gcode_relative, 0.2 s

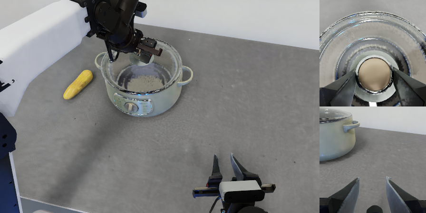R 277 -104 108, 93 26 -25, 27 -96 0, 33. L 505 160 183, 53 -15 -83, -26 -97 0, 46. Camera 65 1 604, 54 13 -83, 23 -97 0

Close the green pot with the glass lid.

T1 G91 G1 X0.0 Y0.0 Z0.0 A0.0 B0.0 C0.0 S34.3
T2 G91 G1 X0.5 Y-0.1 Z-8.7 A0.1 B-0.3 C0.0 S0.0
